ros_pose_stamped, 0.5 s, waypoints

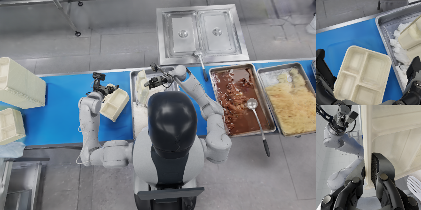R 432 105 292, -19 97 -16, 1 -16 -99, 4. L 457 342 303, 78 -22 -59, -27 -96 0, 121. Camera -27 35 1302, 30 -1 -95, -6 -100 -1
right_pose: {position: {x: 0.4322, y: 0.1046, z: 0.2917}, orientation: {x: -0.758, y: -0.069, z: 0.070, w: 0.645}}
right_gripper: {position: 0.0040}
left_pose: {position: {x: 0.4565, y: 0.3424, z: 0.3031}, orientation: {x: 0.882, y: -0.122, z: 0.451, w: 0.064}}
left_gripper: {position: 0.1206}

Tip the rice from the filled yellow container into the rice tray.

right_pose: {position: {x: 0.4179, y: 0.1611, z: 0.3009}, orientation: {x: -0.857, y: -0.207, z: 0.083, w: 0.464}}
right_gripper: {position: 0.0000}
left_pose: {position: {x: 0.4566, y: 0.3424, z: 0.3022}, orientation: {x: 0.882, y: -0.122, z: 0.450, w: 0.064}}
